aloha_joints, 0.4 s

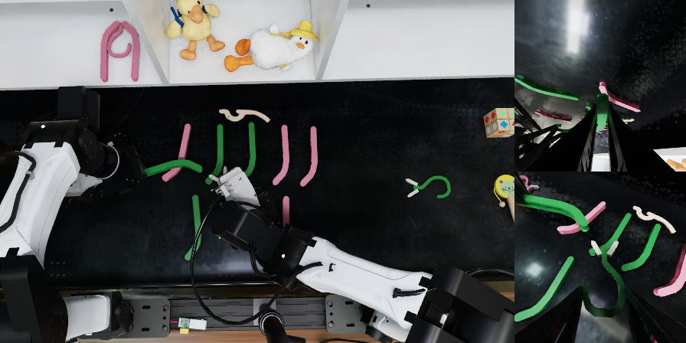R joints 62 83 35 -3 20 24, 214 20 72, 57 34 -75, 51 -86 -1, 46. L joints 2 89 58 -55 19 -107, 271 203 80, 5 -32 -95, 95 31 -5, 11. Camera 67 -9 891, 24 -2 -97, -2 -100 1
[0.038, 1.561, 1.005, -0.962, 0.326, -1.870, 0.12, 1.078, 1.453, 0.604, -0.059, 0.344, 0.411, 0.50]

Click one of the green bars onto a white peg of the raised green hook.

[0.047, 1.520, 0.996, -0.955, 0.328, -1.884, 0.00, 1.094, 1.453, 0.635, -0.067, 0.396, 0.430, 0.01]
